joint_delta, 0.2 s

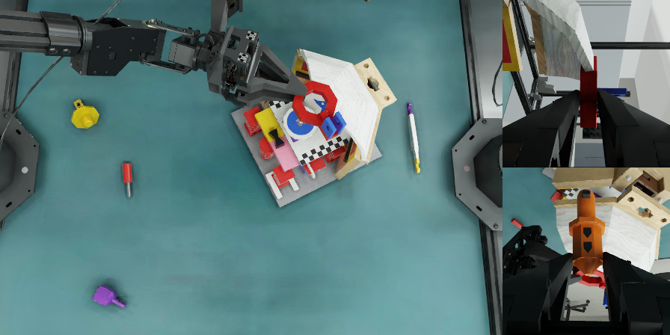R joints -49 0 -10 25 100 71, 197 -168 307, -32 30 -90, -48 -87 -12, 22. L joints 23 12 27 -126 53 52, 67 -58 234, -31 -95 0, 0 0 100, 12. Camera -158 14 784, 21 -3 -98, 0 -100 3

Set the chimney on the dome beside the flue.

R504491542506463497478 L500500500500500500488
